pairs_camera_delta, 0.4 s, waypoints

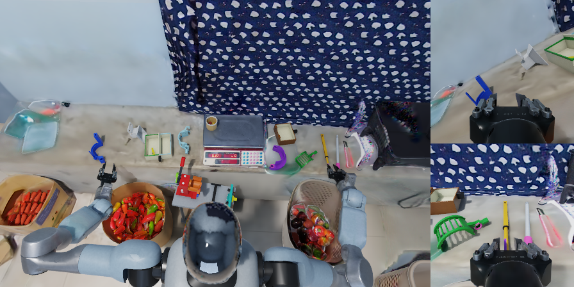R 647 123 1440, 5 -45 89, 100 4 -4, 30. L -572 111 1394, -17 -65 74, 86 27 44, 41. Camera 1334, 0 -52 -85

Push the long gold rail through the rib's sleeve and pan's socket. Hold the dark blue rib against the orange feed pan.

R: position x=+0 y=+0 z=+0 grip=+1 | L: position x=-24 y=-3 z=+10 rotation rx=-7.2 ry=+6.4 rz=-14.1 grip=+1
